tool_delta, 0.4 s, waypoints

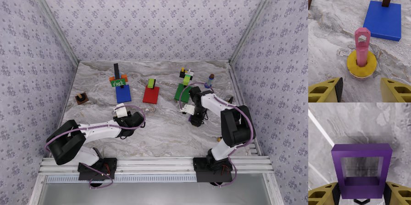R 253 924 417, 11 99 -2, 44 -3 90, 46. L -193 883 432, -33 58 74, 91 0 41, 42. Camera 957, -1 86 50, 100 1 0

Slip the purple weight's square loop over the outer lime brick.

R501496477496501502488 L500500500500500500499
